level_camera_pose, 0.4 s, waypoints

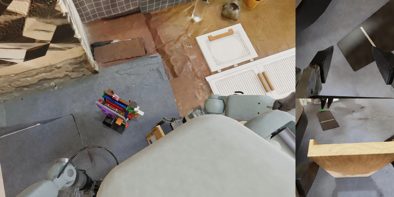R 53 1060 127, -80 45 -39, -45 -2 89, 95. L -193 1119 -100, 40 89 -23, -91 36 -18, 56. Camera 1202, 0 96 29, 100 0 0
R513765282420545461455498589095 L452780225540589477409536482056

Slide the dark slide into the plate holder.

R513765282420545461455498589083 L445779217527594479405530510056
